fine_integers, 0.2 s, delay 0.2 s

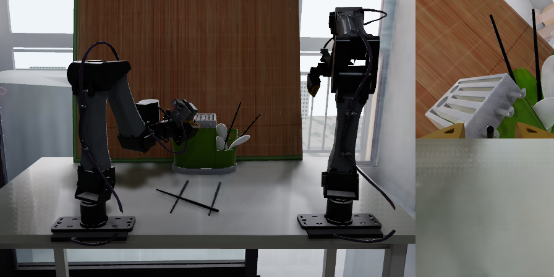R 272 -354 296, 44 2 -90, 0 -100 -2, 93. L 335 63 197, 67 -74 6, -58 -57 -58, 27. Camera -950 37 483, 97 -1 -26, -2 -100 0
27209,-35419,29620,-30363,54,-7103,9300,33459,6263,19682,15283,-13692,21728,2694

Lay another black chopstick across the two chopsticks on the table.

27189,-35406,29625,-30359,50,-7097,9300,33751,6320,19309,15605,-13707,21596,2794
